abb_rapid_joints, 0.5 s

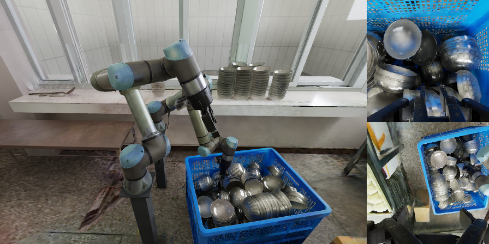R joints 44 -127 111 -95 -71 -40, 372 -343 288, 46 -1 -89, 3 100 0, 88. L joints 49 -37 101 -152 -96 -49, 527 -35 -322, -9 -5 -99, -16 99 -3, 26. Camera 269 -833 612, -3 86 -51, 100 3 0
T_ROB_R: MoveAbsJ [44.0,-126.5,110.8,-95.5,-71.4,-39.8], vmax, fine, tool0;
T_ROB_R: g_MoveTo 87.6;
T_ROB_L: MoveAbsJ [49.3,-37.0,100.8,-152.4,-95.9,-48.9], vmax, fine, tool0;
T_ROB_L: g_MoveTo 25.9;

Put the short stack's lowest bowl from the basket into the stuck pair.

T_ROB_L: MoveAbsJ [37.5,-22.6,100.5,-164.7,-96.6,-40.2], vmax, fine, tool0;
T_ROB_L: g_MoveTo 25.6;
